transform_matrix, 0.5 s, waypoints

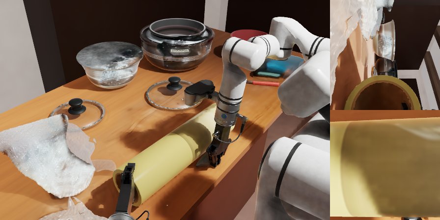R 274 -12 15, 5 7 -100, 2 -100 -7, 13. L 355 224 95, 65 -76 0, -1 0 100, 16. Camera -81 572 630, 57 -61 -55, -73 -68 0
right matrix: 0.999 0.020 0.047 0.274 0.016 -0.997 0.074 -0.012 0.048 -0.074 -0.996 0.015; gripper: 0.013
left matrix: 0.764 -0.005 0.646 0.355 0.646 0.002 -0.764 0.224 0.003 1.000 0.005 0.095; gripper: 0.016

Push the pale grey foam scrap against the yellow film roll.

right matrix: 0.999 0.018 0.049 0.281 0.014 -0.997 0.075 -0.012 0.050 -0.074 -0.996 0.014; gripper: 0.012
left matrix: 0.758 0.001 0.652 0.356 0.652 0.001 -0.758 0.226 -0.001 1.000 0.000 0.094; gripper: 0.000
